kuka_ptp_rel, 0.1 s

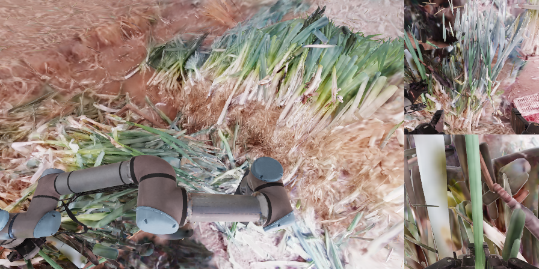R joints 126 -21 32 -110 -86 42, 661 211 418, 10 14 -99, 8 99 15, 12. L joints 71 -127 111 -104 -81 -15, 376 503 854, 52 -2 -85, 3 100 0, 88. Camera 24 8 1361, 30 -52 -80, -87 -50 0

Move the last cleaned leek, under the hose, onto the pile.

R: PTP_REL {A1 0.03, A2 -0.59, A3 0.52, A4 -0.22, A5 -0.01, A6 0.54}
R: GRIP(0.1)
L: GRIP(87.6)
